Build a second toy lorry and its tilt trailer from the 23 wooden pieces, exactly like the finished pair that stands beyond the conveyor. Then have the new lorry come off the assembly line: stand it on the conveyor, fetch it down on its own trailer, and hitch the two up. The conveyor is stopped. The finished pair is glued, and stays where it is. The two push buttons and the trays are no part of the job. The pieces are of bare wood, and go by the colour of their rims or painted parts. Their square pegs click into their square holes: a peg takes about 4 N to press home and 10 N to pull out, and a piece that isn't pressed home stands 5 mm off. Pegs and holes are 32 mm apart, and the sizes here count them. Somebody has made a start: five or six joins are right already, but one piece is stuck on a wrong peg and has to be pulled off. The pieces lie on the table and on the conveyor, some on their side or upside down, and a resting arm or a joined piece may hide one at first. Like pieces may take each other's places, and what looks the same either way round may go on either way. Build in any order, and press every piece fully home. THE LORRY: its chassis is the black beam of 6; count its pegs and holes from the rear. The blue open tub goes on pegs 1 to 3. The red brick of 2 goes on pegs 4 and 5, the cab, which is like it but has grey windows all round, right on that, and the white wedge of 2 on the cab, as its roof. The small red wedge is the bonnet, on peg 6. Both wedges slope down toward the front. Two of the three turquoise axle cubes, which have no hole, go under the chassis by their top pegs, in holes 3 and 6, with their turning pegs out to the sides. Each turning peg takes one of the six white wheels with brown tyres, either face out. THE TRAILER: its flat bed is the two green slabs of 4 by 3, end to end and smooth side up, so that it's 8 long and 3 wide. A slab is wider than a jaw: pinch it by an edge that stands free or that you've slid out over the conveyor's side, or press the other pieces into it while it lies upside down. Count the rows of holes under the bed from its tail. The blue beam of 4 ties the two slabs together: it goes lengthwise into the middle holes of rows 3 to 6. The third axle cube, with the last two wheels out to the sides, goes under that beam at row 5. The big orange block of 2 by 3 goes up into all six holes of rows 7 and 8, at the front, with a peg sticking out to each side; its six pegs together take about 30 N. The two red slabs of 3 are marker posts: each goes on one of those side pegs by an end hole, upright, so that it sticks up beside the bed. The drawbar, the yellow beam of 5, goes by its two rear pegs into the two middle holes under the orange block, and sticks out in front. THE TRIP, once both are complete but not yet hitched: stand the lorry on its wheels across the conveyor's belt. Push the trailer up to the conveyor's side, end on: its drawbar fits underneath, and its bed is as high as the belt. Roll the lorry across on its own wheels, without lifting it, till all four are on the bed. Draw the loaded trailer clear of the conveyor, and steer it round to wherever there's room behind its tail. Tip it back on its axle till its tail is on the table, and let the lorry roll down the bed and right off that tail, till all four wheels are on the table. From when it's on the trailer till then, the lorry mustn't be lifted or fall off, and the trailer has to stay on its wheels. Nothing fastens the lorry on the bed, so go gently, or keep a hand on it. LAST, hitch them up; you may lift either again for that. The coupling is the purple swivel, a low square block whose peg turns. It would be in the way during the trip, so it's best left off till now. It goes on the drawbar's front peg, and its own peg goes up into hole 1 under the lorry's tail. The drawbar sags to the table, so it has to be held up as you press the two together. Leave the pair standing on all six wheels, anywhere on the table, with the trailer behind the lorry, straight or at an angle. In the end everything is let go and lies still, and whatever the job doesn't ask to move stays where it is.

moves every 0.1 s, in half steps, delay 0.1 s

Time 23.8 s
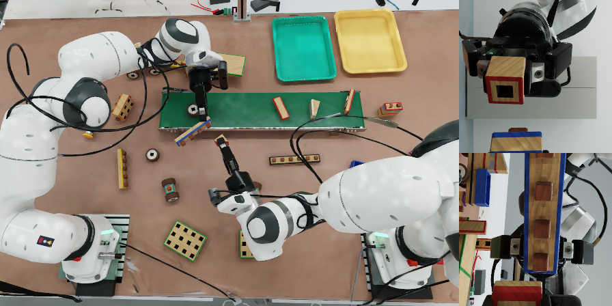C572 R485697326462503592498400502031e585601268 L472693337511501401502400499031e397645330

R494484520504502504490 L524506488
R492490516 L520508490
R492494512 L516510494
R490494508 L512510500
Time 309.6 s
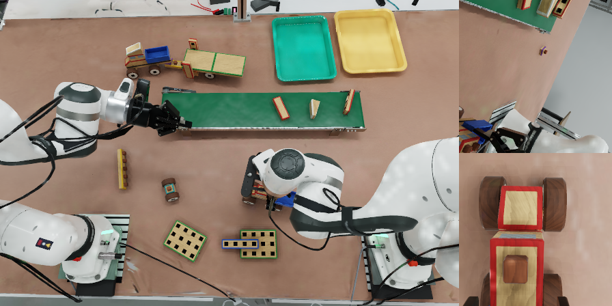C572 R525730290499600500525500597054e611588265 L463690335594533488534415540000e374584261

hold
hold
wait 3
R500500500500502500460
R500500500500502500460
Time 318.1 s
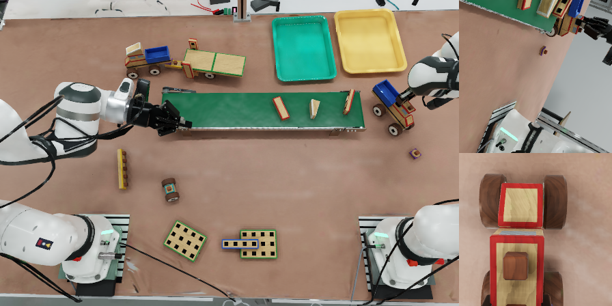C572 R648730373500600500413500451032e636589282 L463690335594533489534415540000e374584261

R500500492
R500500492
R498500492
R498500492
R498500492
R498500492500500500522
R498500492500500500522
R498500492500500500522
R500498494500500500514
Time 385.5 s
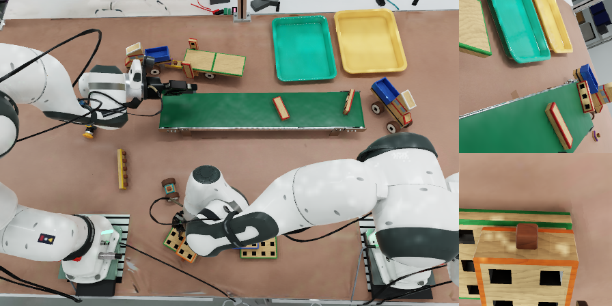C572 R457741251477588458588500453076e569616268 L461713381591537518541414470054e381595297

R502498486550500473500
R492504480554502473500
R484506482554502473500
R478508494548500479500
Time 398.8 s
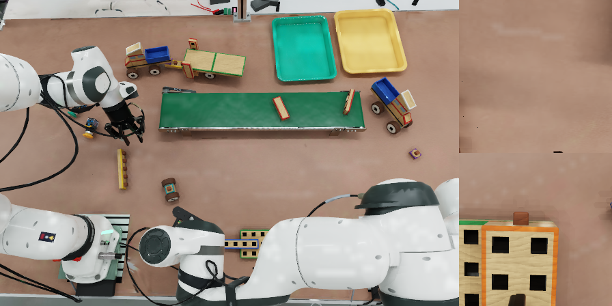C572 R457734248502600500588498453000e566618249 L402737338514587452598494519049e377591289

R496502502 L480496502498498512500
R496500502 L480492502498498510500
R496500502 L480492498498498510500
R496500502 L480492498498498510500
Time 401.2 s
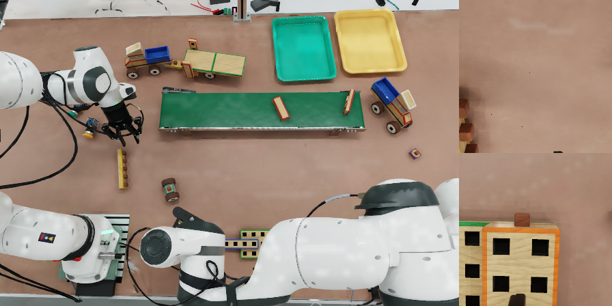C572 R457735248501600500588499453000e566618249 L397738338509586450598501520049e377592290

L434538503502504498500
L432546505502504496500
L436552505502504496500
L450558501502504496500
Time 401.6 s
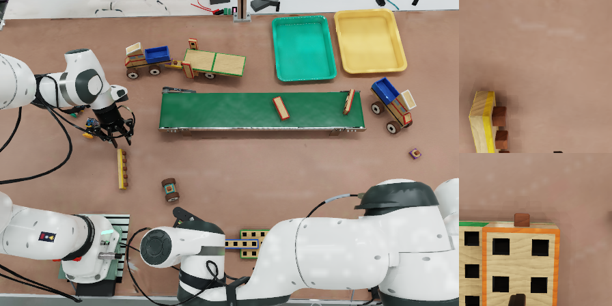C572 R457735248501600501588499453000e566619249 L387740337509586450598502521049e375592291

L462562499502504496500
L480564494502504496500
L490564490502504496500
L496560490500504496500
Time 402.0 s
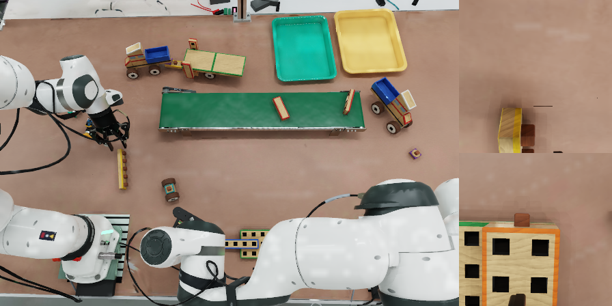C572 R457735248501600501588499453000e566619249 L383745335509587451598502520049e374593294

L500556490500504496500
L502548494502504496500
L504544498502504494500
L506536500502504494500
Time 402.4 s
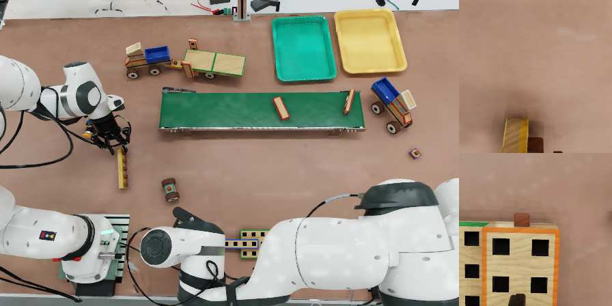C572 R457735248501600501588499453000e566619249 L382750333508586450598503520049e375594296

L506532502502502494500
L506528504
L506526504
L506526504
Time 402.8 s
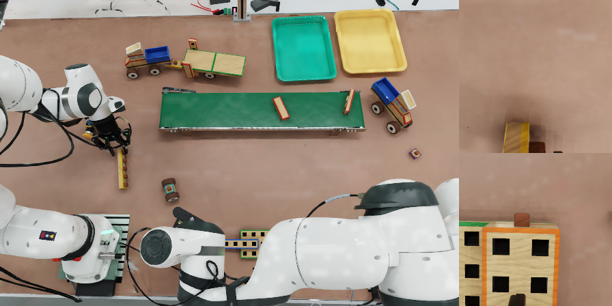C572 R457735248501600501588499453000e566619249 L382751332508587450598503519049e375595297

L508526504502502494500
L508522504
L508516502
L504508504
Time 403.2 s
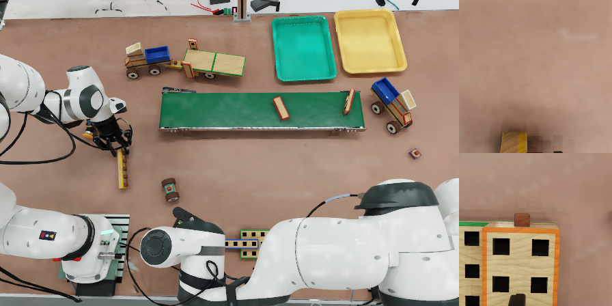C572 R457735248501600501588499453000e566619249 L383754332508587451598501518049e375596299

L502502506
L502496508
L502496508
L504496506
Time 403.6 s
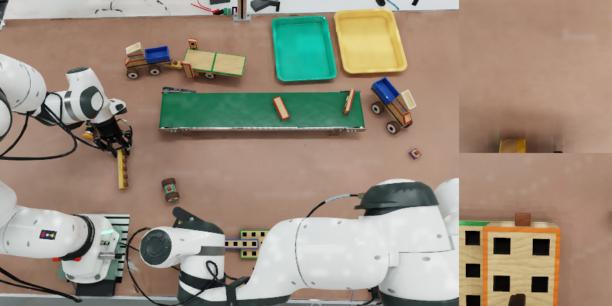C572 R457735248501600501588499453000e566619249 L383755332509587451598500519049e375596300

L502496504
hold
hold
L500498496
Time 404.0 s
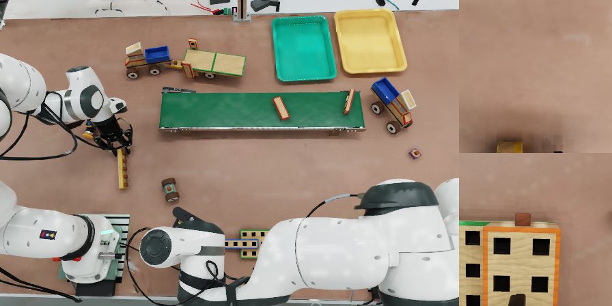C572 R457735248501600500588499453000e566619249 L383755333509587452598500518049e375596300

L500498496
L500498496
L500498496
hold
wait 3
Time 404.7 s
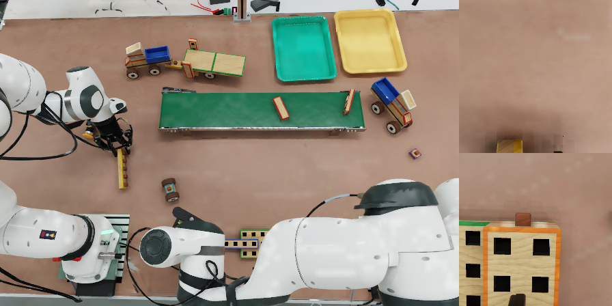C572 R457735248501600500588499453000e566619249 L383754333510587451598500518049e375596300

hold
L500498500500500500460
L500498500500500500460
L500498500500500500460
L500498502500500500471
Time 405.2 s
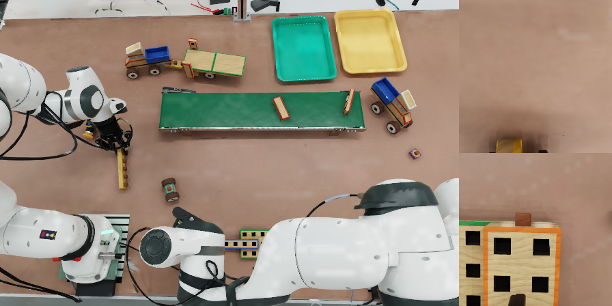C572 R457735248501600500588499453000e566619249 L383754333510587451598500518028e375596300

L500498502500500500473
L500498500500500500473
L500500500500500500473
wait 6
R504496506502494496500 L500498500
R508494510504488492500
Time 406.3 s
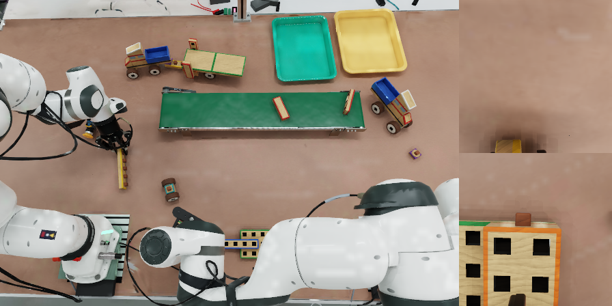C572 R457735248501600501588499453000e566619249 L383754333510587451598500518027e375596300

R516486520508474482540 L500488500
R522482530512460474540 L500480500
R525476542516444464540 L500456500
R527474548519434458538 L500434500
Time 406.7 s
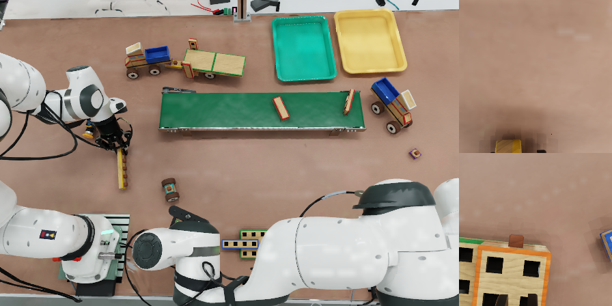C572 R461732252511599507593492464022e565620249 L383754333510586450598500518027e375596299

R527474550521430452525 L508412498502496502490
R525476550521428452512 L516400494502492502490
R523476548523426450500 L548404483498480504490
R525478546523424450500 L578414471494468506490
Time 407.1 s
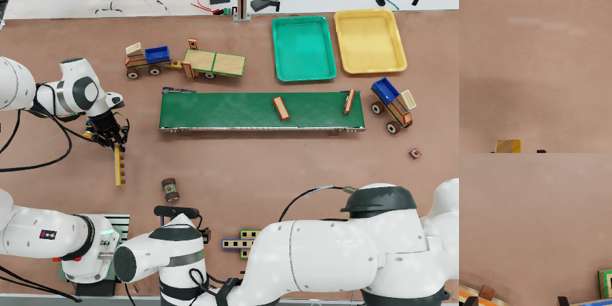C572 R467727261530592526595471495054e561626248 L385743333512585449598499520027e374593293

R527474542523424448500 L619432456488456508490
R529472542523424448500 L645448444486446508490
R531468544523424448500 L659458436482442510490
R535466546523426446500 L661462432482438510490
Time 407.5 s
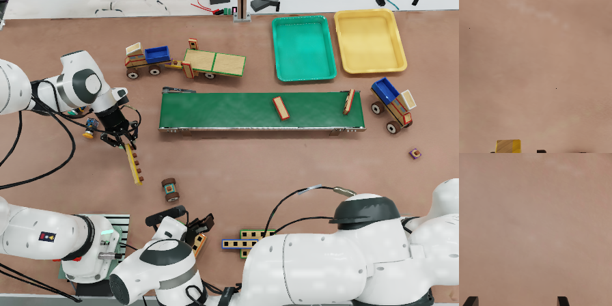C572 R472722271537576553578443526054e559632244 L407732328526581447589502546027e376589284

R541464549525426446500 L657462432482438510490
R549464551525426444500 L653460434482436510490
R559460553525426442500 L649462436482436512490
R563456553521426442500 L647464440484434514490
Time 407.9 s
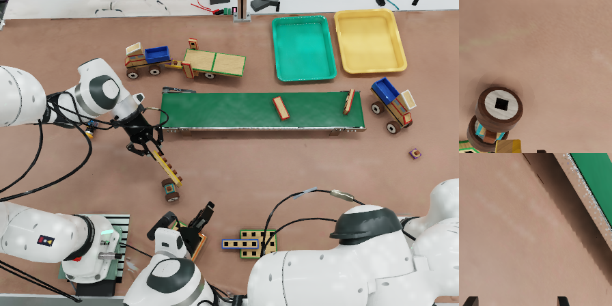C572 R474719278533559574553424537054e560631239 L432727321540575447573509568027e379588280

R569454553519426442500 L645466442484434514490
R573452555519426442500 L645468442484434514490
R575458551517430444500 L629472446486440514490
R577464545513436448500 L613476452486444514490
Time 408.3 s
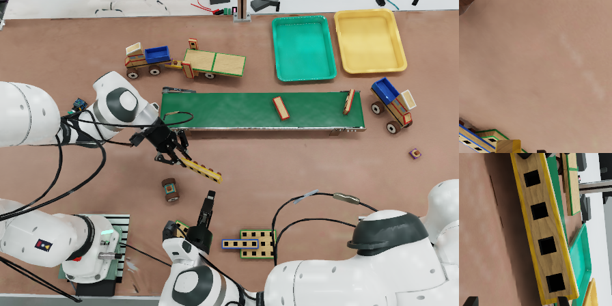C572 R478713287516539591516408536054e566622237 L458721313555570454548519586027e382586273

R572474533507452458500 L574484465490456514490
R564480525502464466500 L544490477494466512490
R550488513498478476500 L512496490498478510490
R538492507496486484500 L492502498500486510490
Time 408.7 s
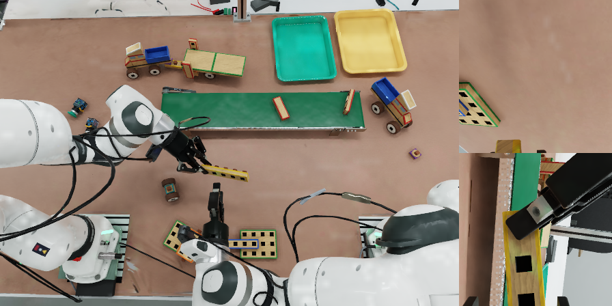C572 R483709292501530595492405530054e573613237 L474717307562568460530527592027e384586268

R530496502496492488500 L482504500502490508490
R526498500496494490500 L482504500504492508490
R524500500494494492500 L482504500504492508490
R524498502494494492500 L482504498504492508490
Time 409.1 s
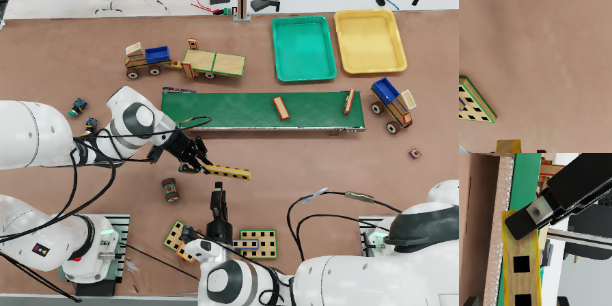C572 R484709292499530595489405529054e575610238 L475717307562568461528527592027e384586268

R526498502496496492500 L484502496502494506490
R524498502496498494500 L490498494502496504490
R518502500 L494498496
R510504500
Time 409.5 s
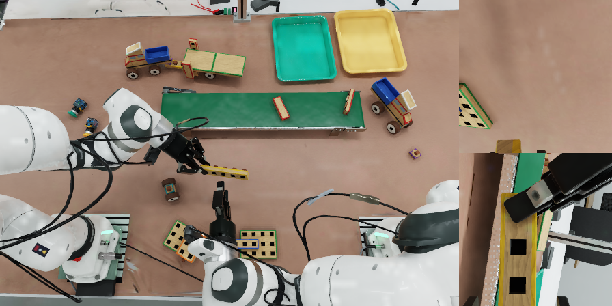C572 R486708292498531595485406531054e577608238 L473718307561570464524527593027e383585265

R504506500
R498504500
R496504500 L504502502
R496504500 L504502502
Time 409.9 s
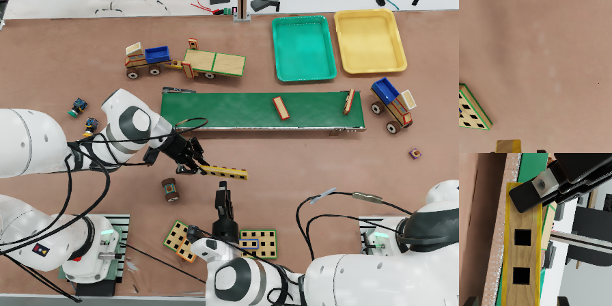C572 R488708293498532595484406531054e578607238 L472717307561571464524527593027e382585264

R496504500 L504502502
R496504500 L504502502
R496504500 L504502502
R496504500 L504502502
R496504500 L504502502
R496504500 L504502502
R492506502 L504502502
R488508506 L504502502
R476512516 L504502502
R464516524 L504502502
R452522533 L504502502
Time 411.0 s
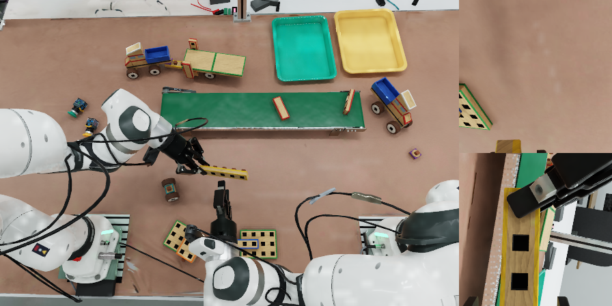C572 R486708293498532595485406531054e577608238 L472717307561571464524527593027e382585264

R443526541 L504502502
R449528545502500500500 L502504500
R455526545
R467522542
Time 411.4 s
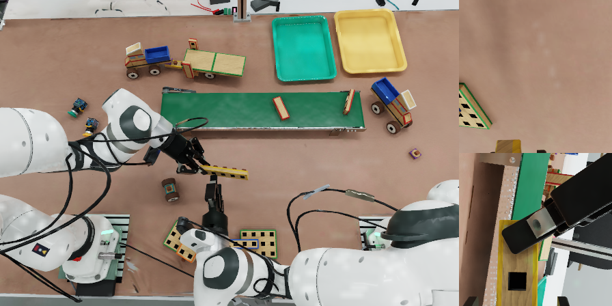C572 R480711299498533595486406532054e573612239 L473717307561571464524527593027e382585264

R477518538
R484510530
R488506524
R488502518
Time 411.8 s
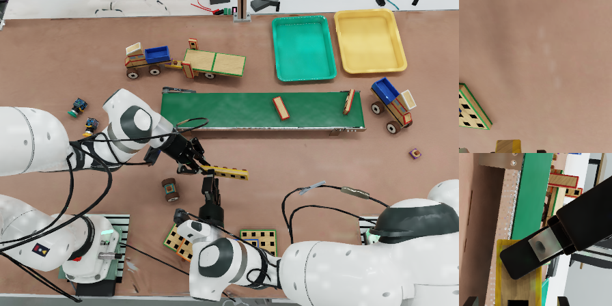C572 R478714304500533594486406532054e570615240 L473718307561570464524527593027e383585265

R488500514
R488500510
R488500508
R488500508
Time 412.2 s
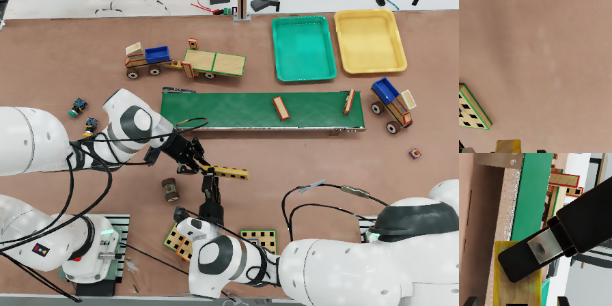C572 R478714305499533594486406532054e570615240 L473718307561570464524527593027e383585265

R490500508
R494502506
R496502502
hold
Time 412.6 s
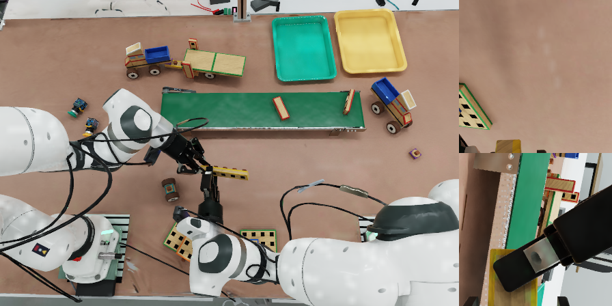C572 R477714306498531595485406531054e570616241 L473718307561570464524527593027e383585265

hold
hold
hold
hold
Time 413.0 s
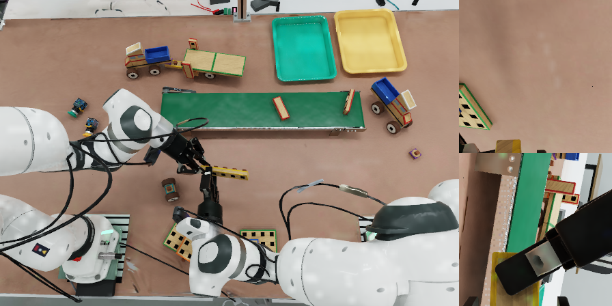C572 R476714305497532595485406531054e569616241 L473718307561570464524527593027e383585265

hold
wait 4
R502498500500502500460
R502498500500502500460
R502498500500502500460
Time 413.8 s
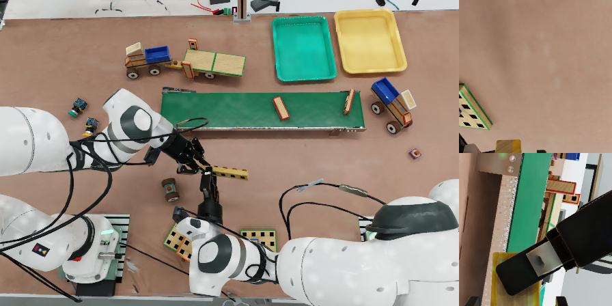C572 R476714306498532595485406531043e569616241 L473718307561570464524527593027e383585265

R502498500500502500465
R502496500500500500469
R502496500500500500469
R502496500500500500469
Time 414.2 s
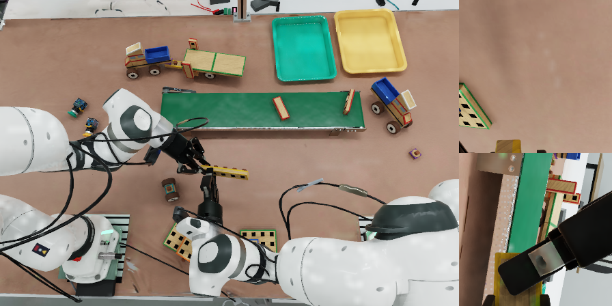C572 R476714306498532595485406531031e569616241 L473718307561570464524527593027e383585265

R502496500
R502496500
R502496500
R502496500
R502496500
R502496500
R502496500
R502496500
R502496500
R502496500
R502496500
R502496500
R502496500
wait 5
L498500498500500502514
L498500498500500502512
L498502498500500502512
L500500500500500502505
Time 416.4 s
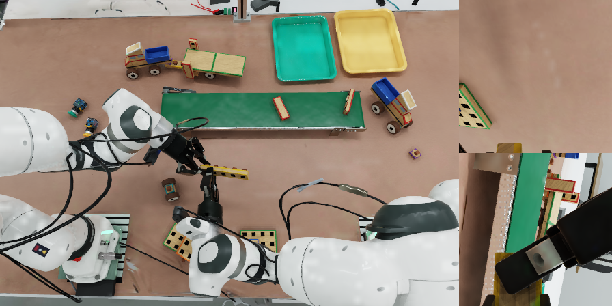C572 R476713306498531595485406531031e570616241 L472718307561570464524527593037e383585265

R500510498 L502496504
R502516498 L504494504
R502518498 L504494504
R498514498 L504496504
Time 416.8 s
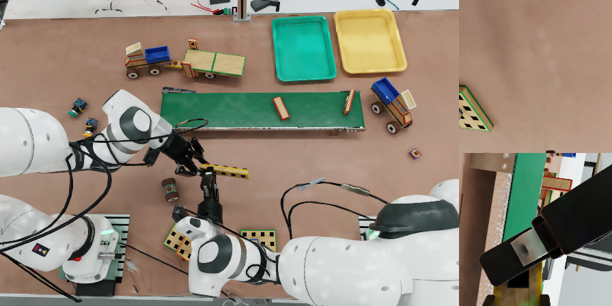C572 R477712306498531595485406531031e570615241 L472718306561571464524527593039e383585265

R494512498 L504496504
R492508498 L504498504
R492506500 L504500502
R494504500
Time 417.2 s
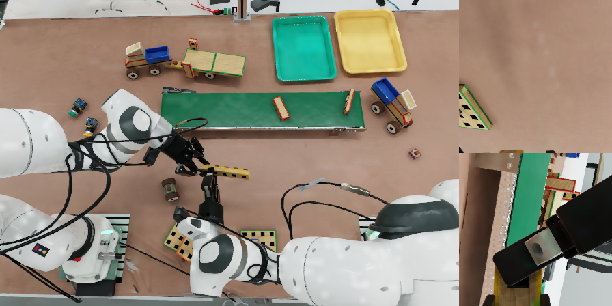C572 R477713305498532595485406531031e570615241 L472717307561571464524527593039e382585264

R494504502
R496504502 L502500502
R496504502 L500500502
R496502502 L494494506
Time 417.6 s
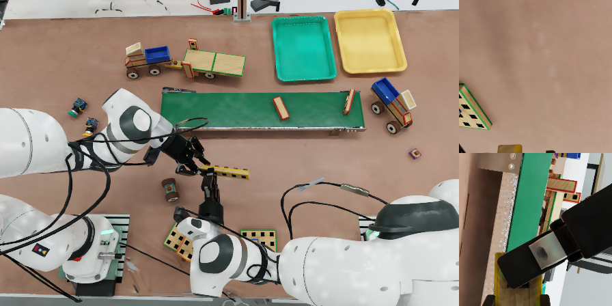C572 R477714305498532595484406531031e570615241 L473717307561571464524527593039e382585264

R494500502 L488488508
R494498500 L472470516
R494498500 L458452525
R492502486494504506490 L448438529
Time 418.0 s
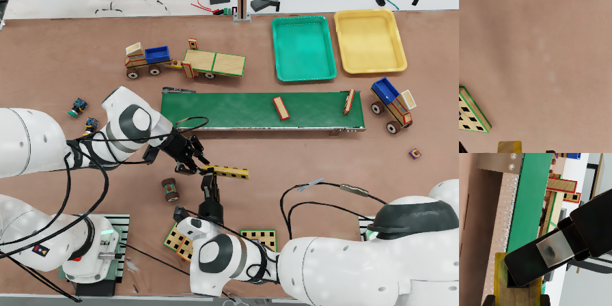C572 R477714306498532595484406531031e570615241 L471716308559572464524527593039e382585263

R490508474486506510490 L442430529
R485516446470512518490 L448440519
R483526420454518523490 L454454513
R477530394440524531490 L468474500
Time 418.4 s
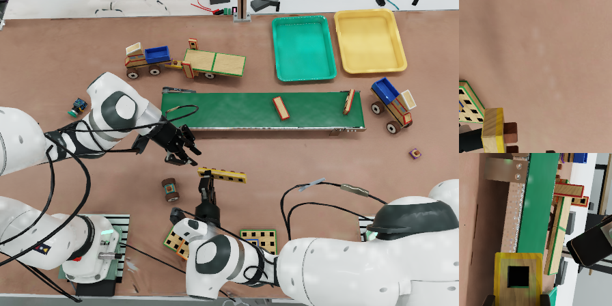C572 R474715302498538592490408538031e570616241 L465708314560572465523526594039e378584258

R474530382430526535490 L476488492
R474526378423528537490 L480496488
R474520378421528539490 L482500488
R476516378421530539490 L482498490
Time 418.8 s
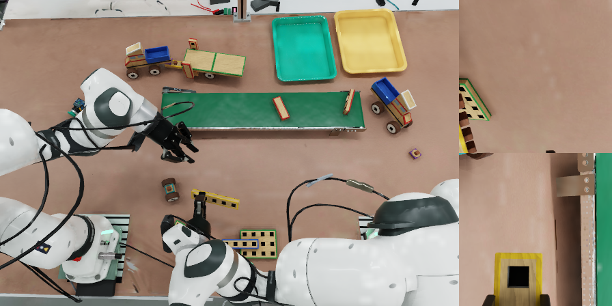C572 R468722284498566575510425566031e570615243 L464705314560572465523526594039e376584256

R478516376421530537490 L484498494
R480516374423530537490 L488496498
R484518370423528537490 L494496498
R492516380430526533490
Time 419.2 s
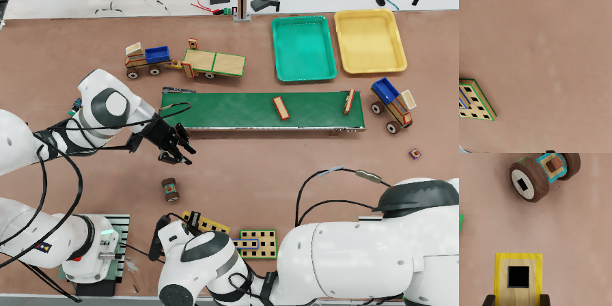C572 R459728264488590541534465587031e571612249 L462705313560571464523528593039e376584255

R499512392436524529490
R509502418452520519490
R517492438464516514490
R523484458476510508490
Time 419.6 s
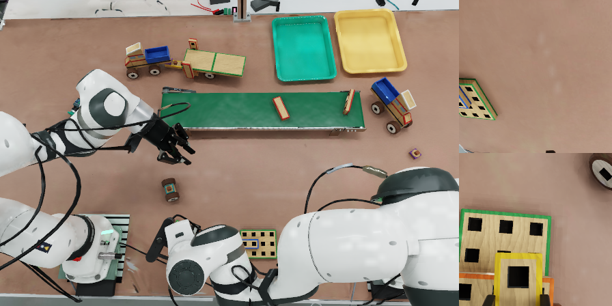C572 R455733251478596518545493589031e571611252 L462705313561571464523527593039e376584254

R524478470484506504490
R526476480490506502490
R526474484492504500490
R526476484492504500490
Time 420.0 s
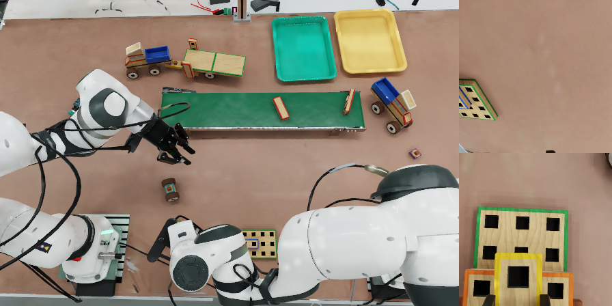C572 R455733250477596515546497589031e572611253 L462705313561571464524527593039e376584254

R526476484492504500490
R524478488494504500490
R518484494
R512492498
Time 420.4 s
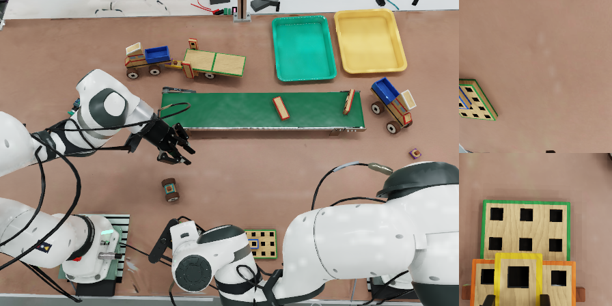C572 R457730248477596513548500588031e574609254 L462705313561571464524527593039e376584254

R504500500
R498506500
R494508500
R492506500
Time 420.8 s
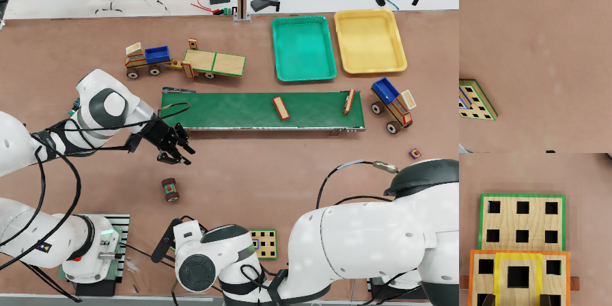C572 R459729248477597513548500588031e575607254 L462705313561571464524527593039e376584254

R492506500
R492506500
R492506500
R492506500
R492506500
R492506500
R492504500
R492500502
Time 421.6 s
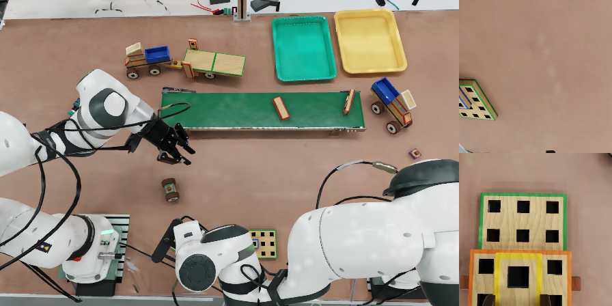C572 R459730248477597513548500588031e575608254 L462705313560571464524527593039e376584254

R494498502
R496498502
hold
L504500502
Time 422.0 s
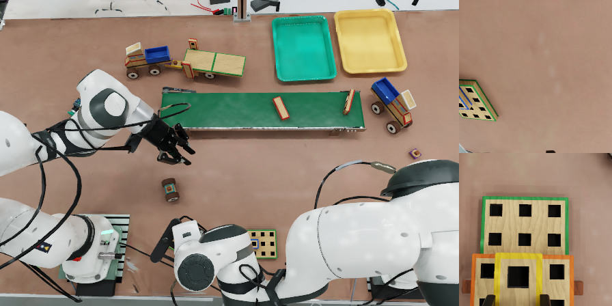C572 R458730248477596513548500588031e575608254 L462705313560571464524527593039e376584254

L504498502
L504498502
R502504500 L502498502
R502508500 L502500502
R502518500 L502500502
R502528500
R500534500
